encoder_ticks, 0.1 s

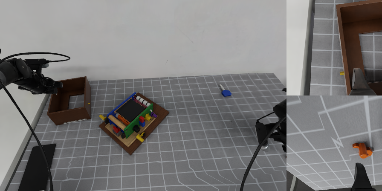R joints -8 100 -42 -40 46 -53, 228 -441 61, -13 -48 -87, 96 -28 1, 31. L joints 16 110 -78 -3 35 12, 453 425 137, 46 8 -88, 6 -100 -6, 25. Camera 11 38 597, 66 2 -75, 0 -100 -3
1952,3189,1565,1596,2572,1450,31,2225,3302,1163,2016,2449,2190,25

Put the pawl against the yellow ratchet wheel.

1953,3190,1568,1597,2578,1448,30,2249,3321,1186,1997,2393,2177,24
